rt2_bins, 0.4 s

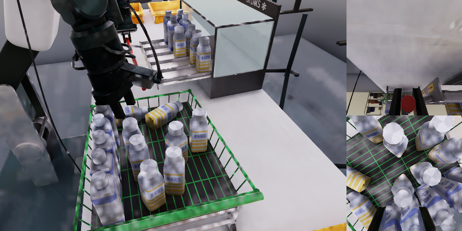R 168 -488 236, 18 -10 -98, -50 -86 0, 46. L 204 201 130, 3 -57 -82, 100 6 0, 15. Camera 195 -957 575, 15 76 -63, 98 -21 -3

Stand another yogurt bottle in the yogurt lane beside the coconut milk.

0 131 126 97 128 128 128 6 128 128 128 128 128 128 255
